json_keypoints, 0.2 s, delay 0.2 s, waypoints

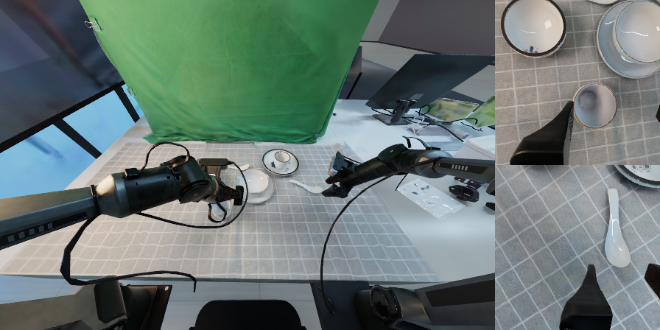R 332 -298 80, 21 35 -91, 85 -53 0, 62. L 253 97 132, 38 -13 -92, -12 -99 9, 97. Camera 23 23 527, 68 -1 -73, 1 -100 2
{"right": {"points": [306.8, -339.4, 190.0, 297.4, -276.3, 80.4, 367.1, -319.7, 80.2]}, "left": {"points": [207.3, 111.9, 242.1, 245.9, 39.0, 137.2, 259.5, 154.6, 126.9]}}

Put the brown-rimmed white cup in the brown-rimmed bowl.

{"right": {"points": [306.8, -339.6, 190.3, 296.6, -275.4, 81.5, 366.0, -318.2, 80.3]}, "left": {"points": [170.0, 121.0, 241.2, 213.1, 57.8, 131.8, 224.1, 174.2, 131.4]}}
